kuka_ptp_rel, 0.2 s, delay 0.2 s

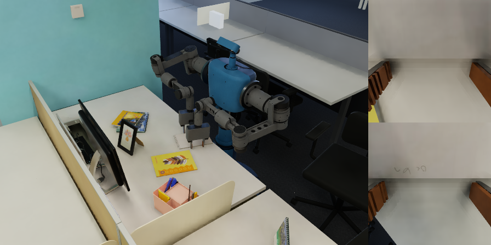R joints -15 80 -99 75 89 18, 206 -123 15, 0 1 -100, 95 -33 0, 68. L joints 10 99 -82 -81 88 17, 259 33 14, -1 -4 -100, -95 32 0, 67. Camera 1211 1300 1269, -46 -68 -56, -83 56 0

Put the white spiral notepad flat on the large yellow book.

R: PTP_REL {A1 3.14, A2 0.48, A3 0.62, A4 3.21, A5 0.05, A6 -0.26}
R: GRIP(68.0)
L: PTP_REL {A1 -3.24, A2 -0.26, A3 -0.13, A4 -3.29, A5 -0.13, A6 0.15}
L: GRIP(68.0)
